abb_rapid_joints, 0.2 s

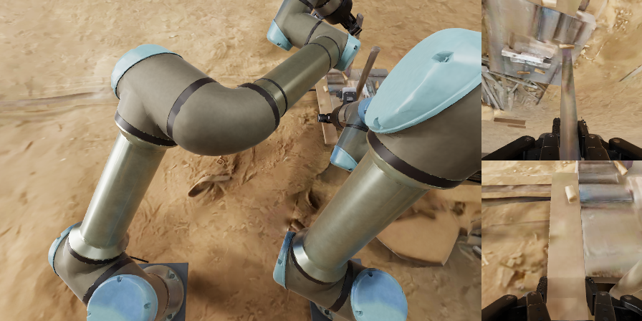R joints 63 -65 133 -186 -77 157, 559 -322 55, 50 -1 -87, -1 -100 1, 45. L joints 49 -38 52 -149 -114 22, 742 -354 290, 23 -72 -65, 95 31 0, 22. Camera 72 23 809, 40 -2 -92, -2 -100 1
T_ROB_R: MoveAbsJ [62.9,-64.6,133.4,-186.2,-77.3,157.0], vmax, fine, tool0;
T_ROB_R: g_MoveTo 45.4;
T_ROB_L: MoveAbsJ [49.4,-38.4,52.1,-149.0,-114.1,22.3], vmax, fine, tool0;
T_ROB_L: g_MoveTo 21.7;

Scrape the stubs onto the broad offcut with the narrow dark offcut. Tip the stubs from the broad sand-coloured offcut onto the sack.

T_ROB_R: g_MoveTo 4.8;
T_ROB_L: MoveAbsJ [48.6,-42.1,58.5,-152.1,-110.1,18.6], vmax, fine, tool0;
T_ROB_L: g_MoveTo 0.4;
